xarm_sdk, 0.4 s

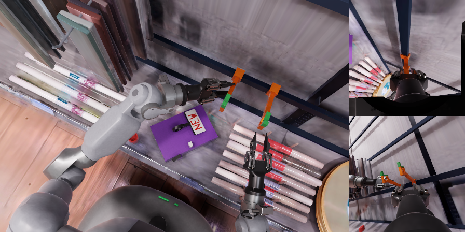R 506 -173 346, 90 33 27, 40 -88 -26, 37. L 601 -15 379, 63 -71 -31, 45 0 89, 33. Camera 181 -19 1291, 26 13 -96, 45 -89 0
right.set_servo_cartesian([506.3, -173.2, 345.9, -44.5, -68.2, -113.2])
right.set_gripper_position(325)
left.set_servo_cartesian([601.4, -15.2, 379.3, 109.3, 18.6, 48.1])
left.set_gripper_position(293)

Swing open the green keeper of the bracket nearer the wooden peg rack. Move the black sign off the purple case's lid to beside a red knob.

right.set_servo_cartesian([476.1, -188.3, 381.3, -9.9, -53.0, -134.4])
right.set_gripper_position(328)
left.set_servo_cartesian([584.1, 0.5, 384.8, 110.1, 18.5, 47.8])
left.set_gripper_position(327)
